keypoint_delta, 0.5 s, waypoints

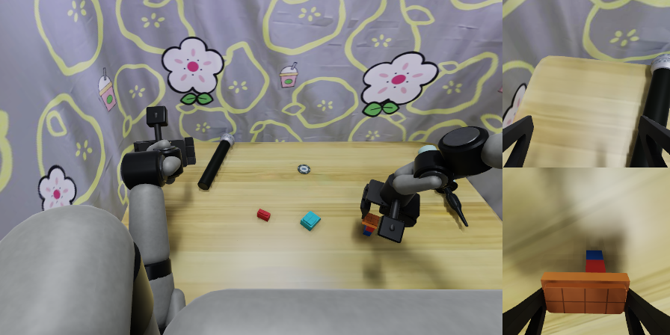R 306 517 323, 0 100 0, -90 0 44, 63. L -212 442 490, -11 55 83, 99 0 13, 89. Base. Camera 568, 0 72 69, 100 0 0

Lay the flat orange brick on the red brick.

R502502502522499488480500510 L500500500500500500500500500 B500500500
